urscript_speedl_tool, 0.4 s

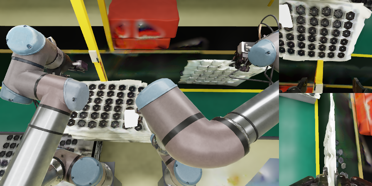R 444 566 562, -15 89 43, 7 -43 90, 13. L -296 522 481, -2 88 48, -100 -1 -2, 87. Camera 953, -1 82 57, 100 1 0

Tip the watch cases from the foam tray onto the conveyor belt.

speedl(in_tool([-0.018, -0.240, 0.002, -0.55, -0.03, -0.06]), a=5) # right
rq_move(254) # right
speedl(in_tool([0.000, 0.000, 0.000, 0.00, 0.00, 0.00]), a=5) # left
rq_move(1) # left
